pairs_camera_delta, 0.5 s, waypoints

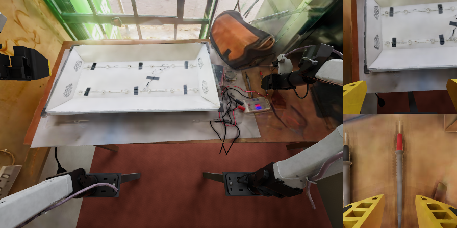R 458 -141 634, -2 -8 100, 100 -2 2, 37. L -346 -105 313, -1 -12 99, 100 -1 1, 94. Camera 561, 0 -38 -93

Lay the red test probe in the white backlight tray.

R: position x=+1 y=-1 z=+22 rotation rx=+0.3 ry=+0.2 rz=+0.0 grip=-1
